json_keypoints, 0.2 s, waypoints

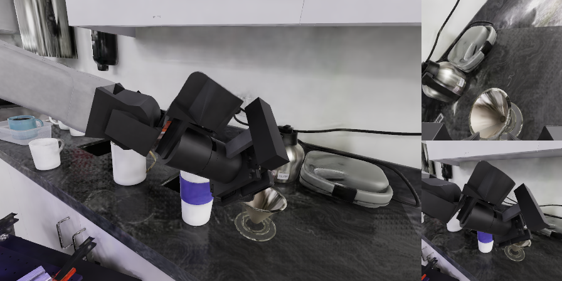R 353 -394 136, 75 -48 -45, -66 -52 -54, 38. Camera 20 -492 348, 83 45 -34, 50 -86 8
{"arm": {"points": [262.5, -335.5, 190.3, 371.8, -378.3, 151.9, 333.4, -408.8, 120.7]}}

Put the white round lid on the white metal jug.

{"arm": {"points": [259.4, -348.6, 176.3, 367.1, -394.0, 136.5, 327.7, -422.0, 104.3]}}
